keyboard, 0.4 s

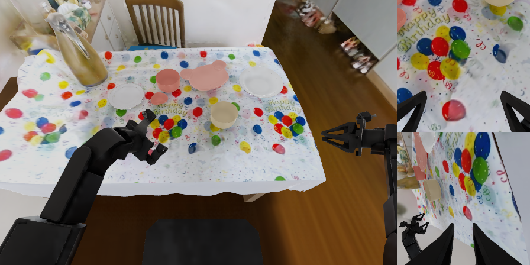R 428 516 290, -71 58 41, 50 81 -30, 25. L -147 525 275, 40 79 46, 76 0 -65, 99. Base. Camera 605, 0 86 51, 100 0 0

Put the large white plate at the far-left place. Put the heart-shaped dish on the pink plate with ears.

B 19 3 0.0
